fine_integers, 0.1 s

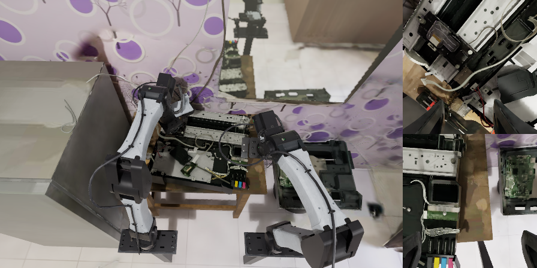R 275 -167 215, 43 -3 -90, -7 -100 0, 98. L 384 158 204, 25 -8 -97, -81 -56 -16, 50. Camera -136 25 965, 53 2 -84, 3 -100 -1
27528,-16664,21478,30462,-985,6915,9820,38391,15754,20425,-27025,14470,-3963,5043

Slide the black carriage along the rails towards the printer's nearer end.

27322,-15018,20150,30246,-1665,7183,9820,41127,13362,19332,-24622,17545,-3708,5028
